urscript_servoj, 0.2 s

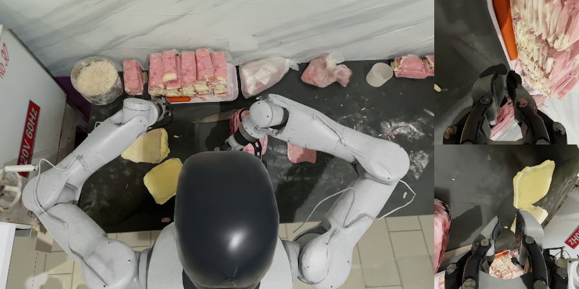R joints 24 -47 -14 -104 -128 -23 -64, 326 -32 137, -27 54 -80, -37 71 60, 21. L joints 9 -43 -16 -98 -115 44 42, 556 156 94, 56 -25 -79, 76 -21 61, 0. Camera 35 0 1082, 34 -2 -94, -6 -100 0
servoj([0.4170, -0.8231, -0.2522, -1.8235, -2.2309, -0.4006, -1.1106]) # right
rq_move(211) # right
servoj([0.1605, -0.7469, -0.2827, -1.7120, -2.0127, 0.7698, 0.7341]) # left
rq_move(255) # left

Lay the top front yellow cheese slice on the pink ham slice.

servoj([0.3985, -0.9634, -0.2438, -1.7634, -2.2270, -0.4213, -1.0905]) # right
servoj([0.1095, -0.7386, -0.2164, -1.7120, -2.0284, 0.7396, 0.7151]) # left
